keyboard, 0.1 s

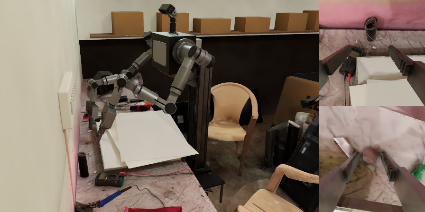R -493 828 1830, -15 99 -8, -48 0 88, 37. L -307 632 1266, -41 90 -10, -23 0 97, 62. Base. Camera 843, 0 34 94, 100 0 0

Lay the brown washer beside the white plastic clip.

R> x1
